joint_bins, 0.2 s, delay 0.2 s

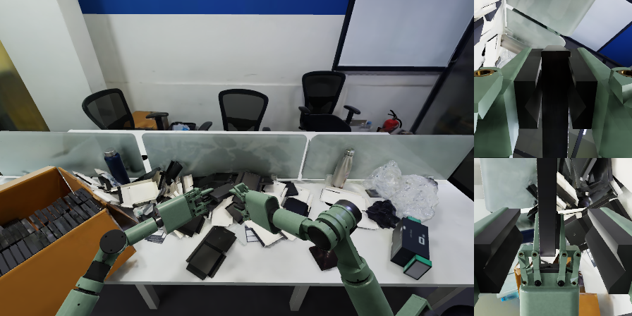R joints 121 -101 -105 -112 5 76 94, 575 4 317, 73 50 -47, -38 -27 -88, 42. L joints 76 111 -91 -96 -48 39 -62, 647 102 263, 68 -72 -8, 38 26 89, 14. Torso joints 666. Base. Camera 99 -1 821, 82 0 -58, 1 -100 0

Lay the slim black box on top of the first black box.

128 129 128 128 128 128 128 147 128 128 128 128 128 128 128 35 128 128 128 128
